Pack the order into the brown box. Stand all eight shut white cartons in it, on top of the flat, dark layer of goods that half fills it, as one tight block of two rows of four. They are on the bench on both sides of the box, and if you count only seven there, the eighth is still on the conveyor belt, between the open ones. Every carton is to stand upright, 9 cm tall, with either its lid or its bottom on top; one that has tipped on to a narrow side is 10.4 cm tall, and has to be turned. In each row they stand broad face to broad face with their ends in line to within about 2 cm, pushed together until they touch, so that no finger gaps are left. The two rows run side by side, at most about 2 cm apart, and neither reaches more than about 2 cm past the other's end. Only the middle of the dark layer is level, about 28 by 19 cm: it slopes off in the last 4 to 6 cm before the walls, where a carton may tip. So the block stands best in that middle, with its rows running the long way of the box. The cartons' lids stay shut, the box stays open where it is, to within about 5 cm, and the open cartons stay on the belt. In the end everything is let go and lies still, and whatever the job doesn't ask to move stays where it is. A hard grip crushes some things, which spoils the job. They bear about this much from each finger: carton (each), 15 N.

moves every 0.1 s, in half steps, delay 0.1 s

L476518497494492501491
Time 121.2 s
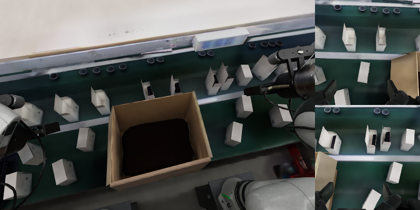C564 R587617325490589544598501520089e606565177 L408616286492589545597497523089e460564145

L452538494489486502491
L430554493483478502493
L435548496485480503500
L431552497485480501500
L429550499486478499500
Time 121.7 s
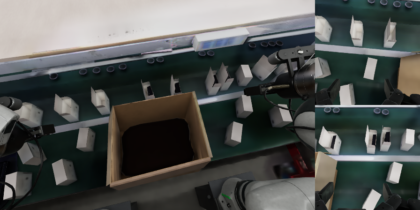C564 R587617325490589544598501520089e606565177 L401623284489592538595499530079e462559151

L420552499486476497500
L432540501488482497500
L428540503488482497500
L422542501487480495500
L414548500485478495500
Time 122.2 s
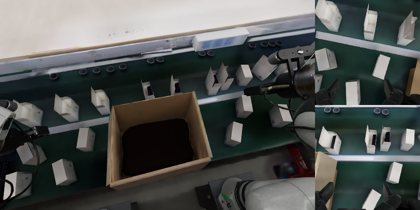C564 R587617325490589544598501520089e606565177 L390633283488595529591499541079e460551162

L426538502488482497500
L423540504486482497500
L420542503487480495500
L412546501485478495500
L424538502489482495500
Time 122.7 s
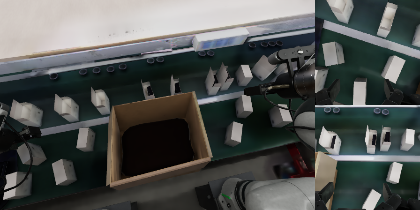C564 R587617325490589544598501520089e606565177 L378641281489597520586499551079e454543176

L422540501489480495500
L418544500487480495500
L410548499487478493500
L424538502489482495500
L420542501489486495500
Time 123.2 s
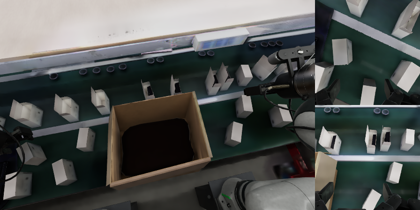C564 R587617325490589544598501520089e606565177 L366650279492599512579499561079e445538190

L418544502487490495500
L414546500487492493500
L424540500489494494500
L433536499491498494500
L442530502493500494500
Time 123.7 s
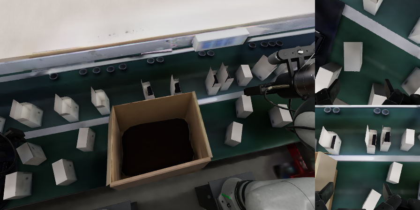C564 R587617325490589544598501520089e606565177 L353658278496600504575500567079e434537203

L450524503495502495500
L458520503
L465516502
L471510504499502496500
L475508503
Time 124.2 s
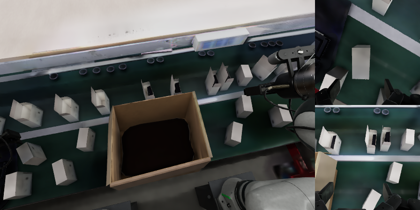C564 R587617325490589544598501520089e606565177 L345664277498600500574502567079e428539211

L477506503
L481506504
L481506504501502496500
L483504504
L487500503
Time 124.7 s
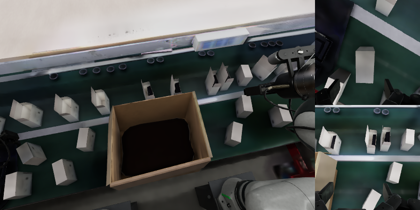C564 R587617325490589544598501520089e606565177 L342666277498600499575502567079e425539214

L493498505
L495494503
L497494503
L497494503
L500494502
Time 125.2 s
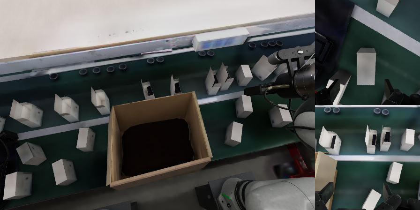C564 R587617325490589544598501520089e606565177 L341666277499600499575501566079e424540215

hold
hold
hold
hold
hold
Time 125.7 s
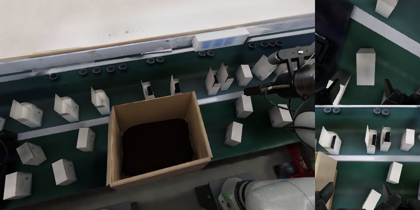C564 R587617325490589544598501520089e606565177 L341666278499600500575500566079e424540215

hold
L502530498
L502560498
L505588497
L502578498
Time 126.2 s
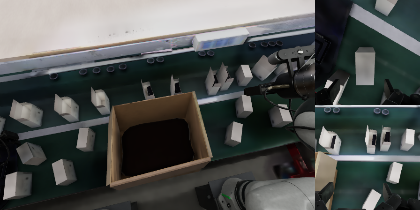C564 R587617325490589544598501520089e606565177 L341671277501600499575500566079e422541218

L502580498
L502570500
L502564502
L503556503
L503544503
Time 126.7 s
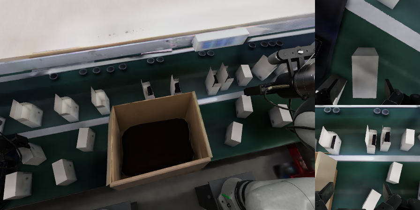C564 R587617325490589544598501520089e606565177 L341682277502600498575500566079e417543224

L505536503
L505530505503502505500
L505528505503502505500
L505526505505502505500
L503526503505502505500
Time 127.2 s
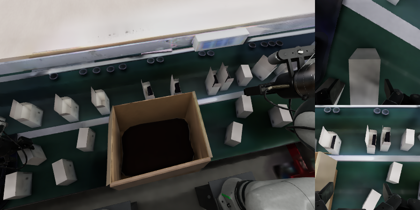C564 R587617325490589544598501520089e606565177 L341689277502600498575500566079e415545228

L503524503505500505500
L504522501
L504516501503500505470
L506512501503502505470
L505508503503502505474
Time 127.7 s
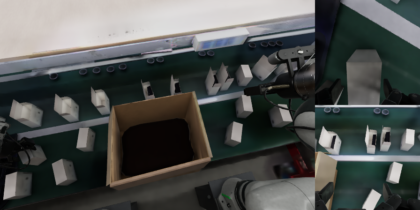C564 R587617325490589544598501520089e606565177 L341692277502600498575500566072e413546229

L503506503503502505483
L503504503505500505492
L503504503505500505500
L504504501
L504502499
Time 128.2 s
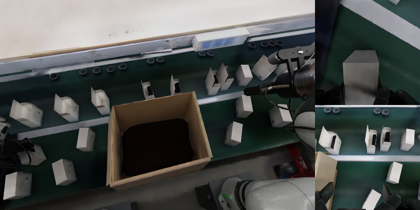C564 R587617325490589544598501520089e606565177 L341692277500600499575500566050e413547229

L505500497
L502496498
L502494500
L502494500
L502494500
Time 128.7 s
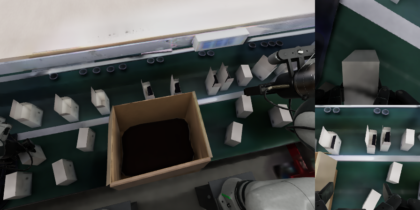C564 R587617325490589544598501520089e606565177 L342693277500600500575501566050e413547229

L502494500
L502496500
hold
hold
hold
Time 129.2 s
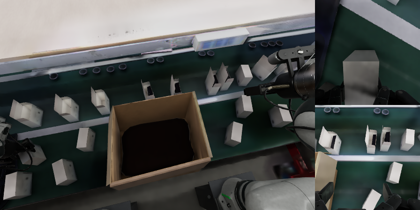C564 R587617325490589544598501520089e606565177 L342692277499600500575500566050e414546229

hold
L502500498498500498506
L500500500498500498506
L500500500498500498506
hold
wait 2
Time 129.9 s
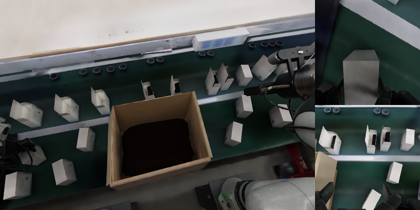C564 R587617325490589544598501520089e606565177 L342692277500600500575500566056e414546229

hold
hold
L497498503
L497500503
L498500502
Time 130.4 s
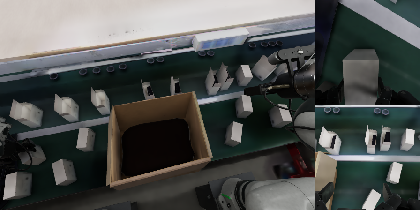C564 R587617325490589544598501520089e606565177 L342692277500600500575500566056e414546229

L498502500500500500493
L500502500500500500493
hold
hold
hold
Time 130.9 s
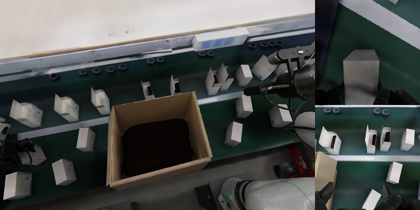C564 R587617325490589544598501520089e606565177 L342692277500600500575500566050e415545227

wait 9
L500470500
L500436500
L525400506
L551368509
L585362513
L612368512
L594410502
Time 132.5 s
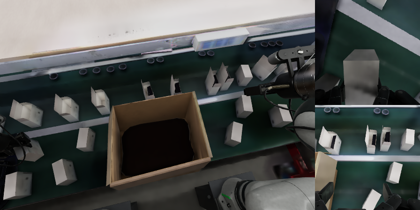C564 R587617325490589544598501520089e606565177 L348676281502600500576498565050e421542221

L562448489499498506500
L529478480499496506500
L511494476497496505500
L504496480497496505500
L500494484497496505500
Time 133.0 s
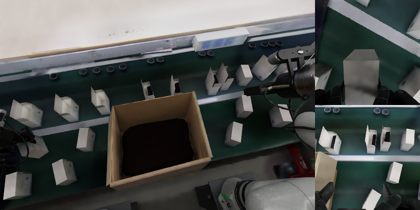C564 R587617325490589544598501520089e606565177 L358668282502600501576498565050e429538211

L498492489
L499492494
L500494498
hold
hold
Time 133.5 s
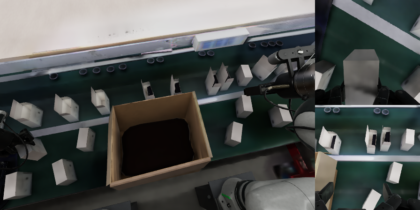C564 R587617325490589544598501520089e606565177 L358667280500600499575500566050e430538210

hold
L498504502
L498502502
L496502501
L498502502
L498502502
L498502502
L498502502
L498502502
L498502502
L498502502
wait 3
L539478511500514500500
L578452517500528500500
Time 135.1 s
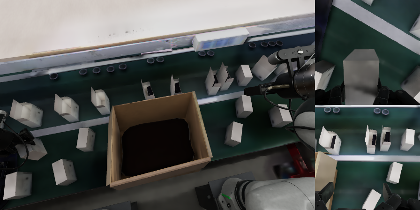C564 R587617325490589544598501520089e606565177 L358667281500600499576500565050e432538208

L602438520500536500500
L612430514500538498500
L607430505500536498500
L579444493500528498500
L576448490498528498500
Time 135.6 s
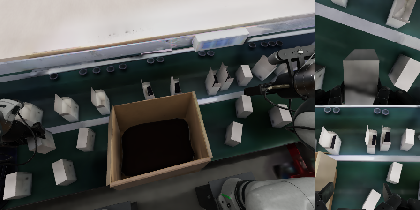C564 R587617325490589544598501520089e606565177 L373659287499600500586501550050e437537202

L580450491498530498500
L589448495498534498500
L575456494498528498500
L577454494498528498500
L581452495498530498500
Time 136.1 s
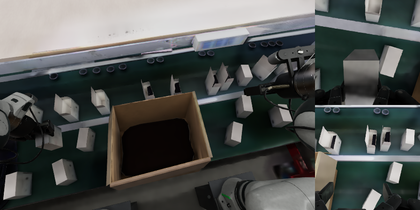C564 R587617325490589544598501520089e606565177 L386652289498600501594501535050e442538193

L591446497497534497500
L577454496499528496500
L579452497499528496500
L583452496499530496500
L593448498497532493500
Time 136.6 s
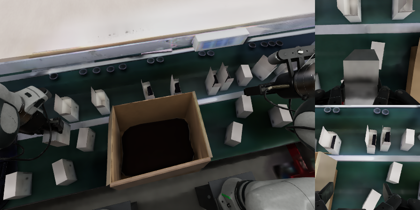C564 R587617325490589544598501520089e606565177 L398645291497600501598503518050e445539187

L580454497499526494500
L582452498499528494500
L584448500497530493500
L594442502497532493500
L578448501497526493500
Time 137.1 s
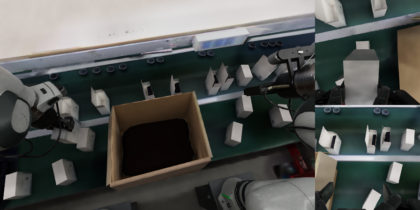C564 R587617325490589544598501520089e606565177 L411639293497600501600503500050e446540181

L580446501497528493500
L584444500497530493500
L594440500495534493500
L578448499495528493500
L583452496495528493500
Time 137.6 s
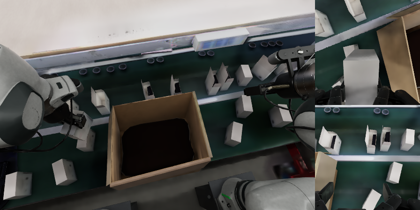C564 R587617325490589544598501520089e606565177 L424631295497600501598504483050e446541177

L589456495495530493500
L599454495495534493500
L583460494495528493500
L588468493495528493500
L592476492495530493500
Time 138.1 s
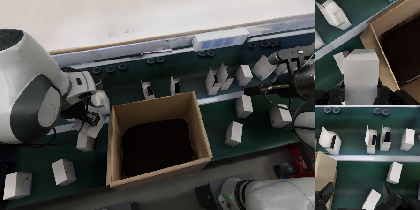C564 R587617325490589544598501520089e606565177 L438626296497600502594504466050e445542176

L605480490495534493500
L587482488495528495500
L588488489493528494500
L592492490493530494500
L602498492493534494500
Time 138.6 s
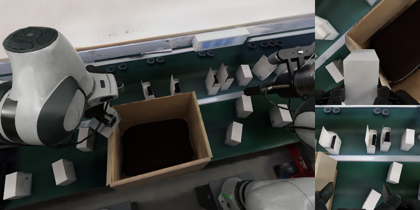C564 R587617325490589544598501520089e606565177 L452625296497600503587504451050e444542175

L585498494493528494500
L589504497493528494500
L592508500493530494500
L604514502495534495500
L587510505495528493500
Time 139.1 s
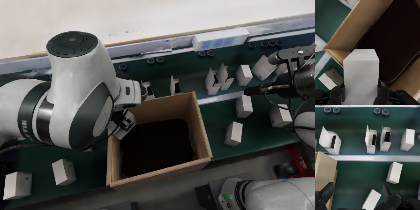C564 R587617325490589544598501520089e606565177 L466626295497600502577504436050e443541177

L589516505495528493500
L593518506495530493500
L603522504495534493500
L587518503495528495500
L589522503495530495500
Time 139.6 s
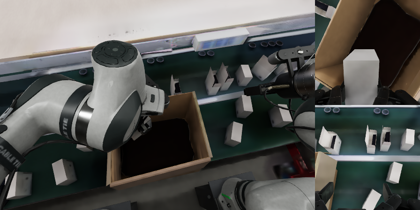C564 R587617325490589544598501520089e606565177 L482631295497600502563504423050e443540183

L591526504495532495500
L600532503493534494500
L584524502493528494500
L584532502493528494500
L583538504495530495500
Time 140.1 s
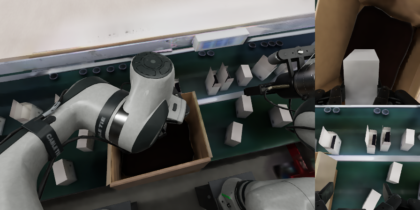C564 R587617325490589544598501520089e606565177 L495637295497600502549503413050e445538190

L587546503495532495500
L575538502495528495500
L559540503495526497500
L544538504495522497500
L534536505495520497500
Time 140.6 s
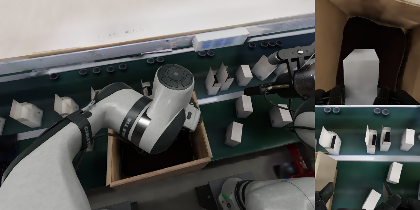C564 R587617325490589544598501520089e606565177 L506645295499600502536502407050e447538197

L528532504497518497500
L524528503496516499500
L522522501498514500500
L520520500498514500500
L518518500498514500500
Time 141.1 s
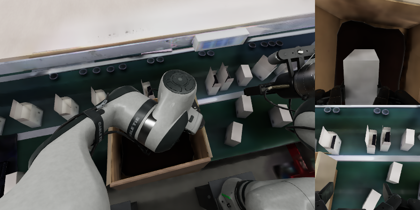C564 R587617325490589544598501520089e606565177 L509651295500600501528501404050e449537202

L516518500498512500500
L515518499498512500500
L513512499498510500500
L511508498498508500500
L508502500
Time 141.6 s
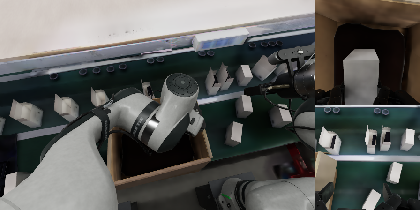C564 R587617325490589544598501520089e606565177 L511654296500600501524501403050e449538205

L506500499
L506500499
L506500499
L506500499
L504498501
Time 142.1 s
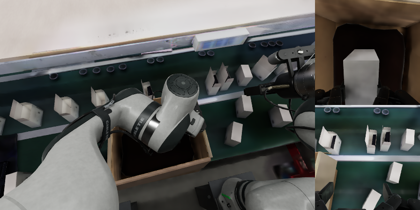C564 R587617325490589544598501520089e606565177 L511655295500600500522500402050e449538205

hold
L502498502
hold
hold
hold
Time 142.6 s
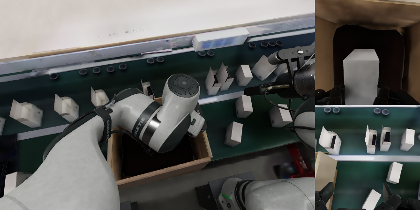C564 R587617325490589544598501520089e606565177 L512655295500600500521500402050e450538205

hold
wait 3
L499512496
L497524493
L495534493
L495540495
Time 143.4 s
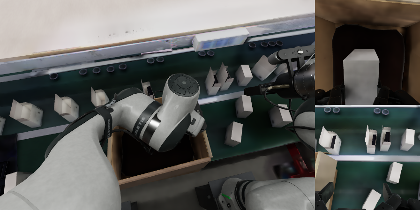C564 R587617325490589544598501520089e606565177 L512656295500600499521499402050e450538207

L495540497
L495540497
L495534497
L494528499
L494520499506498501539
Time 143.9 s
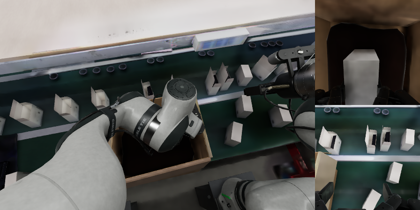C564 R587617325490589544598501520089e606565177 L512661295500600498521498402050e451538210

L492512500506498501539
L492508500506498501537
L492508500506498501527
L490508500506498501519
L490508500506498501510
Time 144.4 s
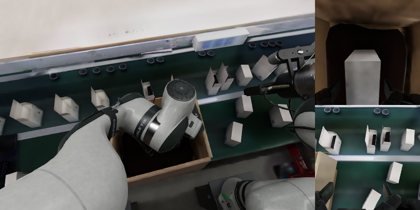C564 R587617325490589544598501520089e606565177 L512663295501600498521498402087e451538211

L490506498
L492502498
L494498499
L497494497
L498494498
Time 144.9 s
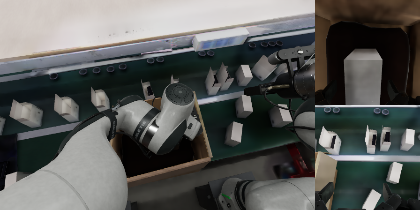C564 R587617325490589544598501520089e606565177 L511664295500600500522500402089e451538210

L498494498
hold
hold
L500500498500500490500
L498500498503500478500
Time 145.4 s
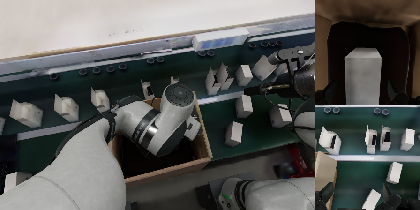C564 R587617325490589544598501520089e606565177 L511663295500600501522501402089e451538209

L498500498505502468500
L493498496506502462500
L491496494506502462500
L493496492508502463500
L497496493509504461500
